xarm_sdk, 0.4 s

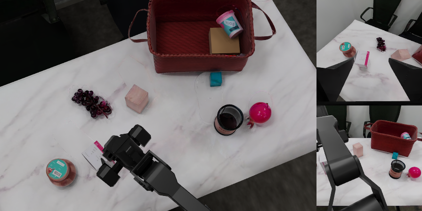R 382 51 242, 69 11 -71, 17 -99 1, 86. Camera 111 118 1453, 22 -20 -95, -68 -74 0
arm.set_servo_cartesian([381.9, 50.6, 242.0, 179.3, -44.5, 10.4])
arm.set_gripper_position(845)

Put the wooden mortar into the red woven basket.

arm.set_servo_cartesian([425.3, 139.3, 203.8, 179.6, -39.8, 28.3])
